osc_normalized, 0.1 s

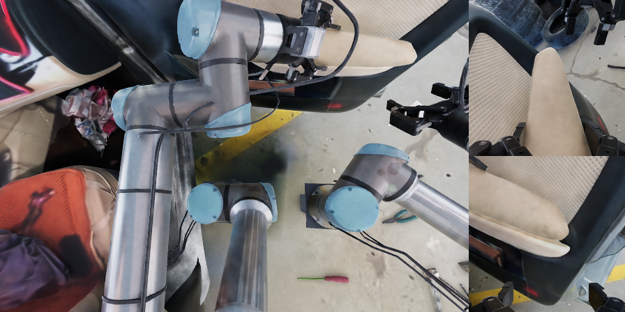R 251 -294 755, 73 22 -64, 33 -94 5, 87. L 345 -117 811, 30 -73 -61, -75 21 -63, 72. Camera 24 6 1220, 20 18 -96, 3 -98 -18

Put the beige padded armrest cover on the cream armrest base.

[0.000, 0.000, 0.000, 0.000, 0.000, 0.000, -0.99, 0.023, -0.006, -0.011, 0.000, 0.000, 0.000, -0.15]
